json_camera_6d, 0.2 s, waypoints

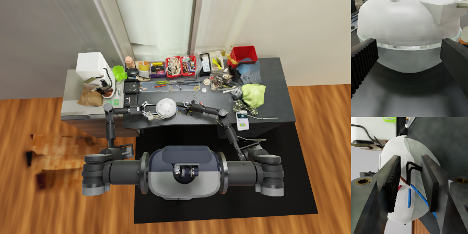R 22 -96 1385, -93 -20 29, 24 27 93, 22. L -147 -58 1383, 97 -6 24, 13 94 -31, 64. Camera 1355, 1 -31 -95
{"right": {"position": [0.022, -0.096, 1.385], "rotation": [0.269, -0.941, 0.204, 0.236, 0.270, 0.933], "gripper": 0.022}, "left": {"position": [-0.147, -0.058, 1.383], "rotation": [0.209, -0.333, -0.920, 0.134, 0.941, -0.310], "gripper": 0.064}}

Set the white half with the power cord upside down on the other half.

{"right": {"position": [0.016, -0.094, 1.384], "rotation": [0.268, -0.941, 0.206, 0.231, 0.270, 0.935], "gripper": 0.022}, "left": {"position": [-0.147, -0.058, 1.383], "rotation": [0.209, -0.333, -0.920, 0.134, 0.941, -0.310], "gripper": 0.063}}
